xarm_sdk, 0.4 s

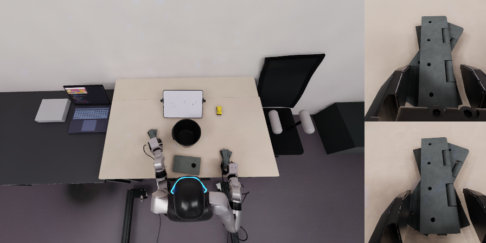R 203 -262 31, 84 1 -54, 0 -100 -1, 56. L 369 208 35, 79 30 -54, 35 -94 0, 56. Camera 48 17 1081, 40 0 -92, -4 -100 -1
right.set_servo_cartesian([202.5, -261.8, 30.8, -178.8, -57.1, -0.8])
right.set_gripper_position(553)
left.set_servo_cartesian([369.4, 207.9, 34.8, -179.6, -57.3, 20.1])
left.set_gripper_position(553)

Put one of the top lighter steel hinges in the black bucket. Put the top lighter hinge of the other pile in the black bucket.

right.set_servo_cartesian([202.2, -261.2, 29.7, -178.9, -57.5, -0.3])
right.set_gripper_position(192)
left.set_servo_cartesian([369.2, 207.5, 32.6, -180.6, -57.3, 20.4])
left.set_gripper_position(189)
